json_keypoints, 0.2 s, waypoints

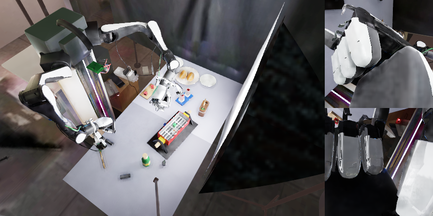R 236 -230 52, -18 2 -98, -8 -100 -1, 48, tips 32 107 74, 34 32 79, 22 74 4, 40 70 -7, 51 71 -24. L 472 52 153, -6 1 -100, -20 -98 0, 27, tips 35 -95 82, 36 -41 84, 20 -70 21, 33 -71 6, 48 -69 -7. Camera 799 -554 1161, -28 49 -83, 87 50 0
{"right": {"points": [257.8, -231.9, 169.6, 238.3, -195.5, 51.9, 233.0, -263.6, 51.5], "thumb": [31.7, 106.5, 73.7], "index": [34.0, 32.1, 79.4], "middle": [22.3, 74.3, 4.5], "ring": [39.7, 70.2, -7.0], "little": [51.3, 71.3, -23.7]}, "left": {"points": [478.5, 50.2, 272.5, 466.7, 28.9, 152.7, 476.3, 74.9, 152.8], "thumb": [35.3, -95.3, 82.2], "index": [35.9, -41.3, 83.5], "middle": [19.6, -69.9, 20.8], "ring": [32.8, -70.7, 6.2], "little": [47.8, -69.3, -7.2]}}

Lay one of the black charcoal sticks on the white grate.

{"right": {"points": [257.8, -231.8, 169.7, 238.2, -196.6, 51.9, 233.2, -262.4, 51.6], "thumb": [31.8, 106.0, 73.7], "index": [34.1, 32.6, 79.3]}, "left": {"points": [470.5, 56.9, 272.4, 458.4, 32.0, 152.6, 468.9, 84.1, 152.5], "thumb": [35.3, -94.7, 82.1], "index": [35.9, -42.0, 83.3]}}
